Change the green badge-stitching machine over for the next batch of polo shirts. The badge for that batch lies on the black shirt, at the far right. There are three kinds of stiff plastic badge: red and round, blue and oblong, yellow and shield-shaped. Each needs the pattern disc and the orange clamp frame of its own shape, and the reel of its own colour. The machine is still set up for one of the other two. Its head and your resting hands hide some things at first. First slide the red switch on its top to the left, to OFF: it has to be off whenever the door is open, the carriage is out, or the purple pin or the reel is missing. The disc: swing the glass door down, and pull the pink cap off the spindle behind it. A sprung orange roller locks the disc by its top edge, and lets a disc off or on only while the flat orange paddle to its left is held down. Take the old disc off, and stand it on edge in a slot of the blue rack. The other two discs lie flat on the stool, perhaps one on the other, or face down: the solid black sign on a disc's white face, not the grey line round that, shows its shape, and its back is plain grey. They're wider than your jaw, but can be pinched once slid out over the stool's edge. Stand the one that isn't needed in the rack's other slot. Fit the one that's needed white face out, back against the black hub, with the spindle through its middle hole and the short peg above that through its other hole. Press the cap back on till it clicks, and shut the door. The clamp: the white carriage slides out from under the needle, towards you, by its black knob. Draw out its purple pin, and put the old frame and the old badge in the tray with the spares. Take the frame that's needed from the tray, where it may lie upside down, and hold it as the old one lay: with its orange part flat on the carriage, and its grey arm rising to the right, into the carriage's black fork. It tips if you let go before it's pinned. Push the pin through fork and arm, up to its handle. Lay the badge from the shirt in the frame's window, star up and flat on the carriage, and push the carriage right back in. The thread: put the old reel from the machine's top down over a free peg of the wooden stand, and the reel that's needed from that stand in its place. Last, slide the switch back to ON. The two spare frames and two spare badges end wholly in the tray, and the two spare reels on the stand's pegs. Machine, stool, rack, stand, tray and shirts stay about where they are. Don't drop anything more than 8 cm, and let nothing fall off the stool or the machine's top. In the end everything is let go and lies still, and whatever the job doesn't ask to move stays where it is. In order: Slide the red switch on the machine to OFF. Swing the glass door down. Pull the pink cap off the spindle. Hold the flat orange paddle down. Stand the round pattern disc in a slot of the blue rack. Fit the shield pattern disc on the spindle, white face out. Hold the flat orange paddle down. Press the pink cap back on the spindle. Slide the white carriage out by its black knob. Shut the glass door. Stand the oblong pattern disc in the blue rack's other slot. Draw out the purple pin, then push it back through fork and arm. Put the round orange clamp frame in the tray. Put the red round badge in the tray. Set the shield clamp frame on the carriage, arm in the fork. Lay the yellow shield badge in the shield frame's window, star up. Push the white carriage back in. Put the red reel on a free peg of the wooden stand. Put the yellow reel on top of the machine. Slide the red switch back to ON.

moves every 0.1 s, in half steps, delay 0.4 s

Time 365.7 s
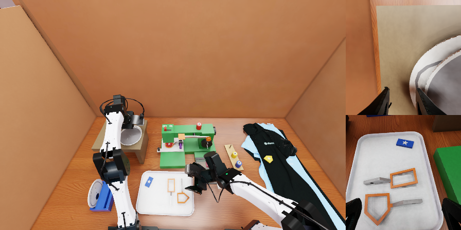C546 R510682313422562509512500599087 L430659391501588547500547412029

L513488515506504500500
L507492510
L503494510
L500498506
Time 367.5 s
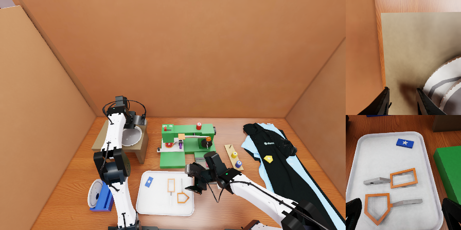C546 R510682313422562509512500599087 L432661394501586552497552414029

L492516431477496500500
L490518430477496500500
L490518430476496503500
L489520428476496503500
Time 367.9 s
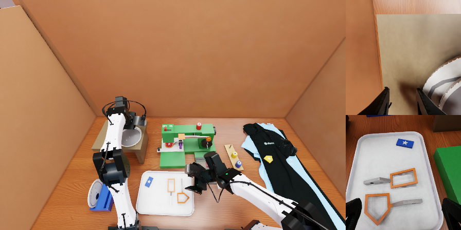C546 R510682313422562509512500599087 L433661392502586550496550414029

L487520427476496503500
L485518427476496503500
L486500444482496503500
L484480461490494503500
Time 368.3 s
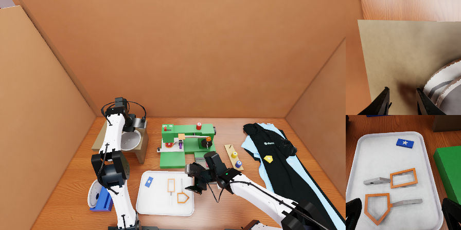C546 R510682313422562509512500599087 L434661386502590544496544410029

L484466473497494503500
L481454487505494503500
L480448495518494503500
L482446497523494501500
